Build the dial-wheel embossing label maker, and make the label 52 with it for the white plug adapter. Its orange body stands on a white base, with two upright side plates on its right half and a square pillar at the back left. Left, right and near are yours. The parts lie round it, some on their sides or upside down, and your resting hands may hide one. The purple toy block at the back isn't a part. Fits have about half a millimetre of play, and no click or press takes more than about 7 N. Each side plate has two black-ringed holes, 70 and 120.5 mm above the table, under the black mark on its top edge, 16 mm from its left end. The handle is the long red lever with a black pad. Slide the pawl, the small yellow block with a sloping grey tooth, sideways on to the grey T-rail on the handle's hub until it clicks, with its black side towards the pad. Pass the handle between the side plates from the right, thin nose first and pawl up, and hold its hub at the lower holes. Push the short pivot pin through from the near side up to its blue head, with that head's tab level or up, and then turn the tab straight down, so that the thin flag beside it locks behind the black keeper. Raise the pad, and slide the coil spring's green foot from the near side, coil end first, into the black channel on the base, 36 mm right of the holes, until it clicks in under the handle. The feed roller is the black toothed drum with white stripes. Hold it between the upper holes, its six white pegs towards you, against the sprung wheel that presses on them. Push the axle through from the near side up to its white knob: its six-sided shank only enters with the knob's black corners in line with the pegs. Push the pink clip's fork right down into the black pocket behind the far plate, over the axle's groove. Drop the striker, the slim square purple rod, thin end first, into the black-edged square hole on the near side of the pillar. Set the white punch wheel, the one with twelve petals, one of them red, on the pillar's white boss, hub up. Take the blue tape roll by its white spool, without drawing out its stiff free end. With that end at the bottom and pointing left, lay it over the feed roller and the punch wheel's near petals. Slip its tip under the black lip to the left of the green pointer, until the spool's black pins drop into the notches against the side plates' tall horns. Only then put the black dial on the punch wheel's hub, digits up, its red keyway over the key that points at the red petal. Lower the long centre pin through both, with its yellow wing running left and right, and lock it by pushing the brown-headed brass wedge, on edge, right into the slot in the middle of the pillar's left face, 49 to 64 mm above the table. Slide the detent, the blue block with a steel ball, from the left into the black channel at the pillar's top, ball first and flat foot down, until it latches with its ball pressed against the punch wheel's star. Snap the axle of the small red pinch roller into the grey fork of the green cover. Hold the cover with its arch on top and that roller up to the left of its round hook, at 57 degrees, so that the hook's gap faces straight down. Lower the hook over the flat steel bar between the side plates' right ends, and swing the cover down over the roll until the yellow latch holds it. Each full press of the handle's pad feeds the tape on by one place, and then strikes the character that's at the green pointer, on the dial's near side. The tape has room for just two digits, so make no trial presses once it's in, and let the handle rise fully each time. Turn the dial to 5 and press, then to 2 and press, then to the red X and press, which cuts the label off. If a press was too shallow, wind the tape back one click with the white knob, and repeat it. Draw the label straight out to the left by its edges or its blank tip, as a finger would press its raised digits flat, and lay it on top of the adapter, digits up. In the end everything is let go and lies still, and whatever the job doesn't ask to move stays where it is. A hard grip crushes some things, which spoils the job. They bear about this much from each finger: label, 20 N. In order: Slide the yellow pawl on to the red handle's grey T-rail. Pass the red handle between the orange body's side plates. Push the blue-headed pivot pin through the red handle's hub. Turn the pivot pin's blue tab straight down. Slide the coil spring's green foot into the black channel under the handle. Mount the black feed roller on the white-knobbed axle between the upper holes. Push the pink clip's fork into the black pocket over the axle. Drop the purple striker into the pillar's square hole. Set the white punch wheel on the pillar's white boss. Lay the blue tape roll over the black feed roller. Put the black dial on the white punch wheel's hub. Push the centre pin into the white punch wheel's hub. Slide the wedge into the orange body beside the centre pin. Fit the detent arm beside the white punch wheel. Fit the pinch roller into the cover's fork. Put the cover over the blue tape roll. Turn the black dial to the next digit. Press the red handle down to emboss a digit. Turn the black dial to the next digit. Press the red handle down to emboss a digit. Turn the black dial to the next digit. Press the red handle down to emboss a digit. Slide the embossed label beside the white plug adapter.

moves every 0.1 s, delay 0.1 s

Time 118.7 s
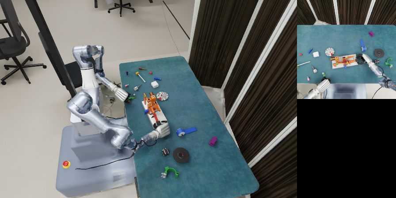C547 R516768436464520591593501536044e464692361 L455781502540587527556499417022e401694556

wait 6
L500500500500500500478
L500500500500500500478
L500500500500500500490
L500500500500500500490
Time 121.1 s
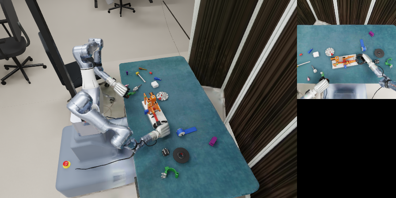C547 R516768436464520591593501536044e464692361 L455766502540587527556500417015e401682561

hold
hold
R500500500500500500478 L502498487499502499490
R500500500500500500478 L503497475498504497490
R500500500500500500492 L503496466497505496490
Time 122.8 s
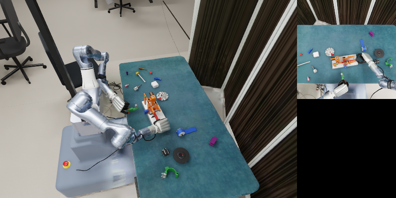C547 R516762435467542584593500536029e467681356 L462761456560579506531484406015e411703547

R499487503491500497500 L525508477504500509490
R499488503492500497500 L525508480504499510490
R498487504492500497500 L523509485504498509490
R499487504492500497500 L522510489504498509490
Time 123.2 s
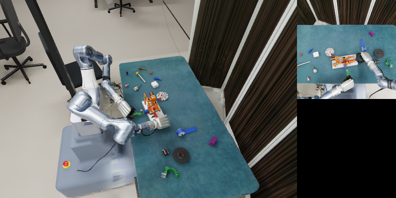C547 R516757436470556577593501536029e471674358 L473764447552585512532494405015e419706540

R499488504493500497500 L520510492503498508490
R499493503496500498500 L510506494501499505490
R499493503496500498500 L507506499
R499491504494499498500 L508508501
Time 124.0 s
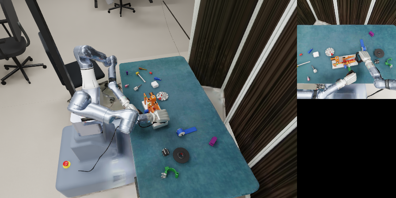C547 R515752438473569567593501536029e476665366 L481770446545588516534499406015e427705536

R499492504494500498500
R499494503497500498500
R499495503498499498500
R499495503496499498500
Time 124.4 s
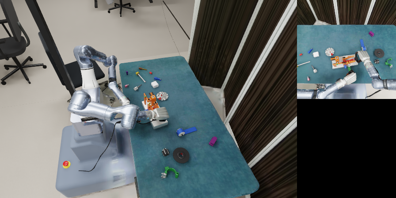C547 R515750439475574563593501536029e477662369 L482770446545588516534499406015e427705536

R500496503
R500498502
hold
hold
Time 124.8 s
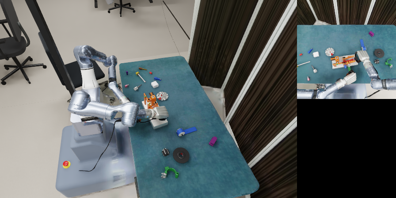C547 R514749440476576560593501537029e478661371 L482770446545588516534499406015e427704536

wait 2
L502500501500500502490
L505500502
L506499502
L505500502
L504501502
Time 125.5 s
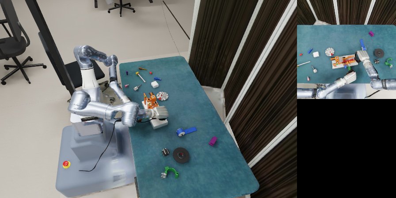C547 R514749440476576560593501537029e478661371 L483770446544589516534500406015e428703536

L503502502
L501502501
L500503500e503498499
L500503500e503498498
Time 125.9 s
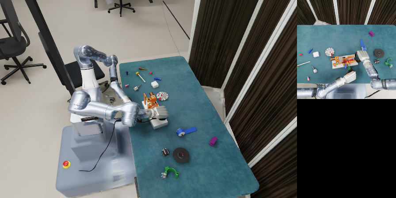C547 R514749440476576560593501537029e478661371 L484771447544589516534500406015e428703536

L501502500
L500503501
L500504500
L499505500
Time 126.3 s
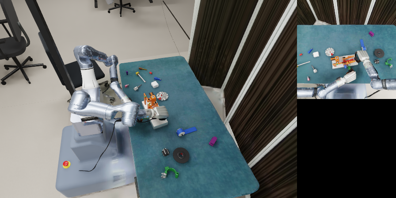C547 R514749440476576560593501537029e478661371 L485771447545588516534500406015e429703535

L499504501
L500500500500500500490
hold
hold
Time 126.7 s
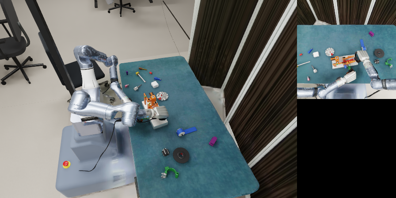C547 R514749440476576560593501537029e478661371 L485771447545588516534499406015e429704535

hold
L499501501500499501490
L498501502500499503490
L500501502
L502501502
L503502503
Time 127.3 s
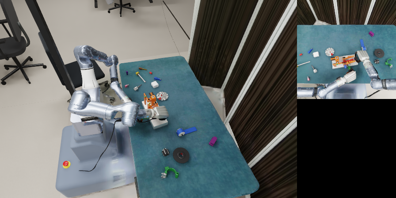C547 R514749440476576560593501537029e478661371 L485771447543589515534500406015e429703535

L503502503
L500500500
L500500500
hold
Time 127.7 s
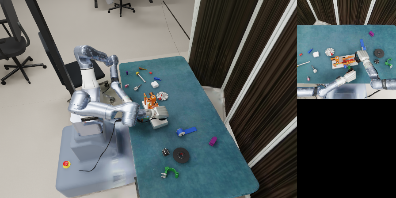C547 R514749440476576560593501537029e478661371 L485771447543589516534500406015e430703535

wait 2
L498501501
L496501501500500499490
L497501501
L498501501
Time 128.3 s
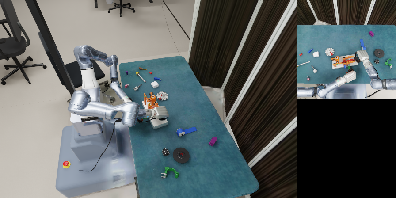C547 R514749440476576560593501537029e478661371 L485771447544589516534500406015e429703535

L500501501
L502500501
L503500501
L504501502
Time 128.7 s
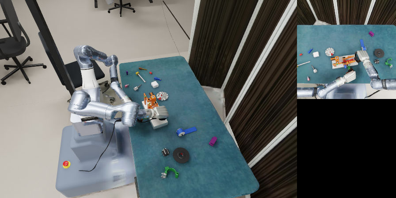C547 R514749440476576560593501537029e478661371 L485771447543589515534500406015e429703535

L504501502
L504501502e506495500
L505501503e507494500
L507501504
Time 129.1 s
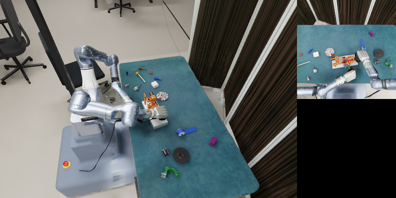C547 R514749440476576560593501537029e478661371 L486771448543589515534499406015e430702535

L505500504
L500500500
L500500500
hold
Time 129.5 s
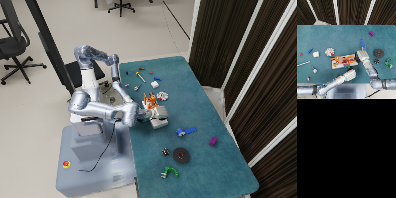C547 R514749440476576560593501537029e478661371 L487771448544589516534500406015e431701535

hold
hold
L501500501
L502500502
L503500502
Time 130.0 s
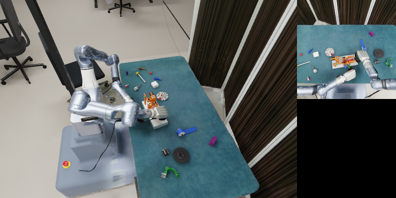C547 R514749440476576560593501537029e478661371 L488771448543589515534500406015e431701535

L504500502
L504500502
L504500503
L504500503
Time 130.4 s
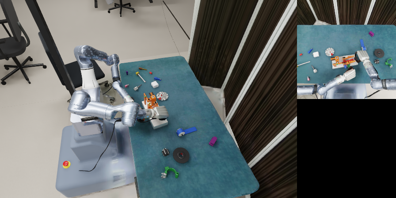C547 R514749440476576560593501537029e478661371 L489771449543589515534500406015e431701535

L504501503
L505501503
L504500502
L504500502
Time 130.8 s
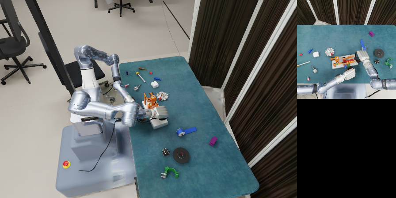C547 R514749440476576560593500537029e478661371 L490771449543589515534500406015e431701535

L504500503
L505500503
L505500503e505496499
L505501503e505495499
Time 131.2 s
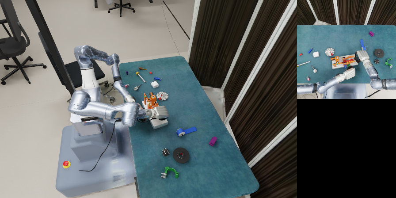C547 R514749440476576560593500537029e478661371 L491771450543589515534500406015e432700535

L504500502
L504500502
L504500502
L503500502
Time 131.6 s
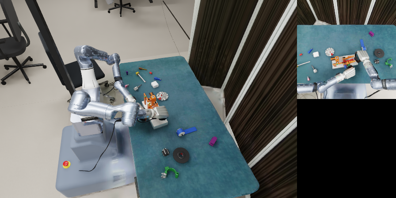C547 R514749440476576560593501537029e478661371 L492771450543589515534500406015e433699535

L502500502
L502500502
L502500502
L502500502
L502501502
L501501502
L501500501
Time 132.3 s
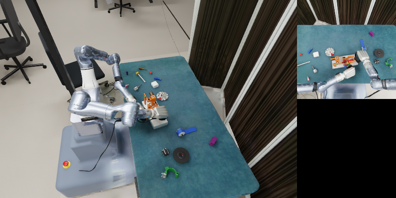C547 R514749440476576560593500537029e478661371 L492771450543589515534500406015e433699535

hold
L501500501500500500518
L501500501500500500518
L501500501500500500511
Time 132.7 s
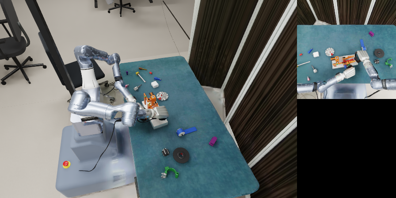C547 R514749440476576560593500537029e478661371 L492772450543589516534500406018e433699535

hold
hold
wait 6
L497500499
L494500498
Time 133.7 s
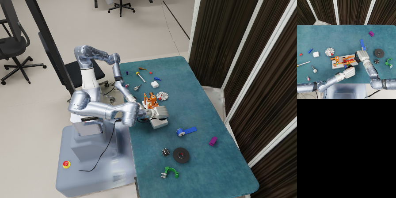C547 R514749440476576560593500537029e478661371 L492771450544589515534500406022e433699535

L495501498
L495501498
L494500498
L494501498
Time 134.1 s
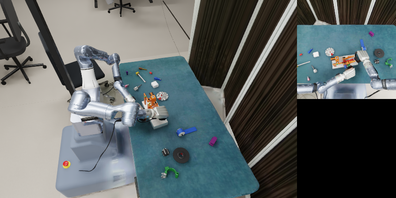C547 R514749440476576560593500537029e478661371 L490771450544589515534500406022e433700535

L494501498
L494500498
L495500497
L495501498
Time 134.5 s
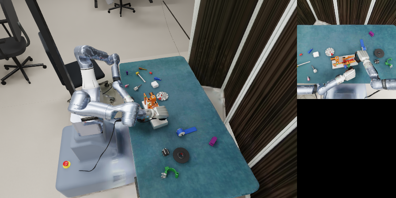C547 R514749440476576560593500537029e478661371 L488771449543589515534500406022e432700535

L493501498
L494501498
L497502499500500500475e504498497
L499503500500500500475e504498497
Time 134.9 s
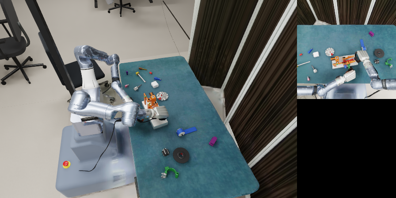C547 R514749440476576560593500537029e478661371 L486772448543589515534500406014e432701535

L503501501
L505500502
L505500502
L505500502
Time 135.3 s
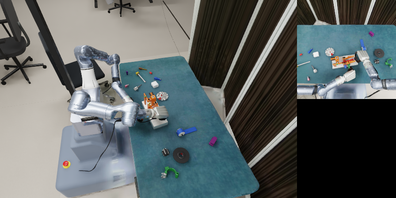C547 R514749440476576560593500537029e478661371 L487772448543589515534500406000e433700535

L505500502
L505500502
L505500502
L506500502
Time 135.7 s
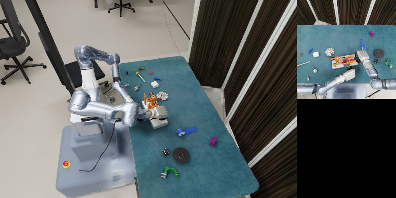C547 R514749440476576560593500537029e478661371 L488772449543589515534500406000e433700535

L506500502
L505500502
L505500502
L507500503
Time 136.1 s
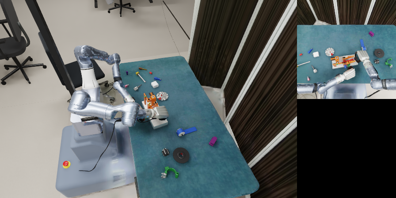C547 R514749440476576560593500537029e478661371 L489772449543589515533500406000e434699535

L508500504
L510499505
L500500500500500500500
hold
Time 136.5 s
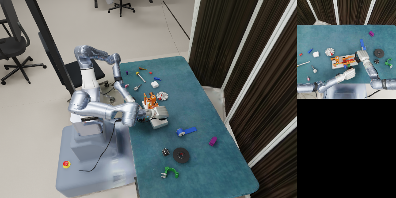C547 R514749440476576560593500537029e478661371 L490773449542590514532500405000e434699535

hold
hold
hold
R500501499502500501500 L499500499
R501503498504501502500 L496500498
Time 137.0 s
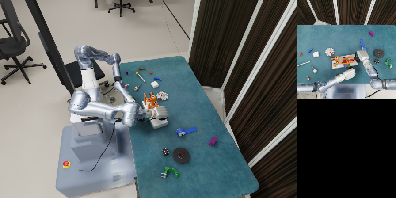C547 R514749440476576561593501537029e478661371 L490773449542589514532500405000e434699535

R501504498504501502500 L494499497
R500502499502500501525 L495500498
R500501499501500500525 L497501499
R500500500501500500512
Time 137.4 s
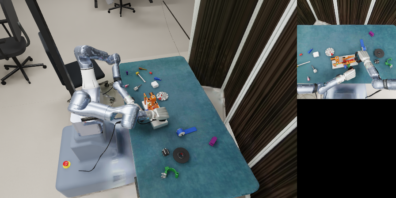C547 R514750439474573563593501537038e477662369 L488772448543589514533500406000e434699535

R501501499501500500505
R501500500
hold
hold
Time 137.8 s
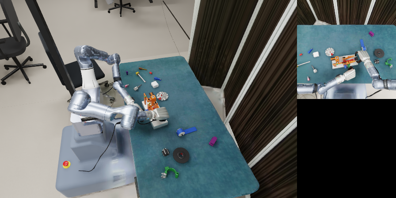C547 R515750439475573564593500537044e477662368 L488772448542589514533500406000e434699535

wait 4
R504495489 L492490497
R508490477 L483480493
R507495466497500497505 L485478502499498502514
R501504462495500494505 L491479512499497502506
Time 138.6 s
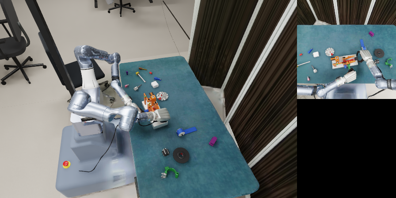C547 R517747434475573564593499537044e475660364 L483767446543589514532499405001e434697536

R498508467496500495500 L496482515500497500500
R500510468496500496506 L495493523500495500505
R501512467495499496506 L496501533500493500507
R501514464494499496505 L496503538500493500500
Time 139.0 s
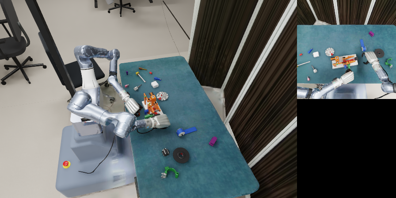C547 R516751420479578559592495539048e472661356 L480762456541590516538499408004e432693542

R501509477496499498500 L498501523500496500500e490495512
R508508479495499503505 L498501524501496499509e491494511
R514509475494497506505 L497500530500495499509
R518510468492497506500 L496503538500493500505
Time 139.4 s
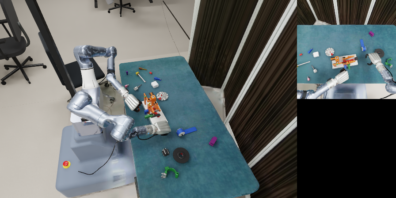C547 R518755412477580555591499541049e470661354 L479762465540590518544499410008e426692548

R512506478494498503500 L498501524501496499500
R511506479494498503506 L497501523501496499509
R512509475492498506506 L496501530500494500509
R517510467489499506500 L496503538500493500506
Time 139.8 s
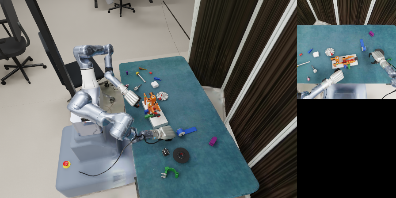C547 R523759401468583546590511543052e470656353 L477764478538590521552499414015e418689554

R511505479493499503500 L498501524500496499500
R506505480492500501505 L497501524501496499510
R505509475490501500505 L496501530500494500509
R506510470489502500505 L496502538501493500506
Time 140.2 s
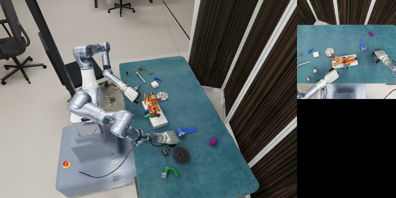C547 R527762391465587536589519541054e471654355 L475764489536590523558498419021e412687557

R503506482493501500500 L498501524501496499500
R501505488494501500505 L497501524501496499510
R501505487493501499500 L496501531500495500509
R501506485493501499500 L496503539501493499506
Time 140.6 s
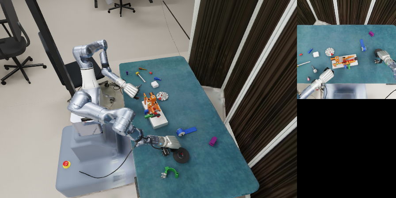C547 R528764385466590528590522537056e472654357 L474765499534591525563498422026e407684560

R500504491496501499500 L498501524501496499500
R500501497 L497501523501496500510e496492503
L496501531500495499509
L495502538501494499506
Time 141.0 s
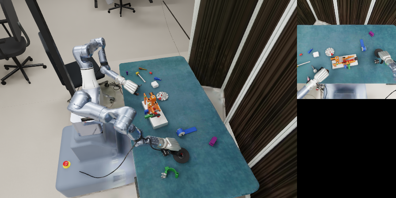C547 R528765382468591524591523535056e473654359 L472766512532591527569497428034e404680562

L497500524501496500500
L498500522501496500509
L497501525500495500509
L497501527501495499506
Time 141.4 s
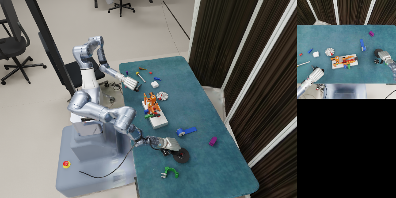C547 R528765382468592524591523535056e473654359 L471767521530591529573498432038e401678563

L498500521501497499500
L498500514
L499500512500498500506
L499500511500498500506
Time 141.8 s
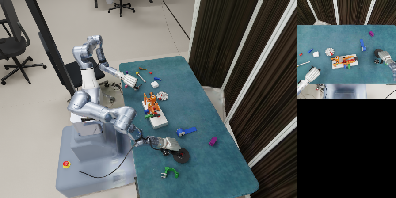C547 R528765382468592524591523535056e473654359 L470767529529591531576497436042e399676563

L499500511501498500505
L499500510
L499500509500498499500
L500500509
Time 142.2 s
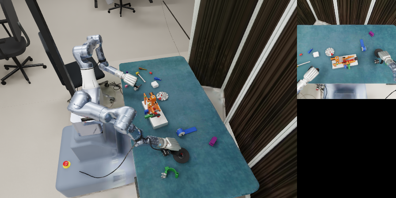C547 R528765382468592524591523535056e473654359 L469767532529590532578498437044e399676563

L499500507
L500499506500499500500
L500499504
L500500502
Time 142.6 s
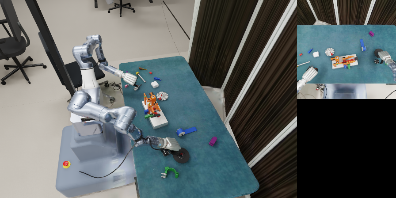C547 R528765382468592524591523535056e473654359 L469767535528590532579497438044e398676563

hold
hold
L501506498
L502513495
L501517493
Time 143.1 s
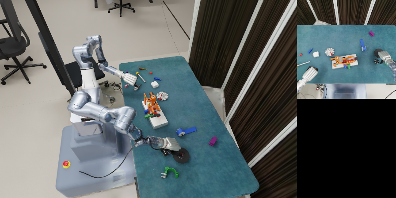C547 R528765382468592524591523535056e473654359 L469769534528590532579497438044e398677563

L501515493
L501510495
L501509498
L501509501
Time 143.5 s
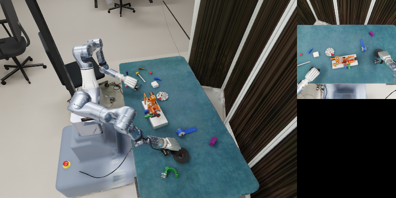C547 R528765382468592524591523535056e473654359 L469775533528590532579497439044e399683561

L501508500
L501504499
L501504499
L501506500
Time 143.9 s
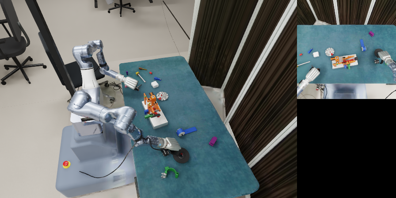C547 R528765382468592524591523535056e473654359 L470777533528590532579497439044e399686560

L501507500
L501505499
L501502499500500500489
L500500499500500500489
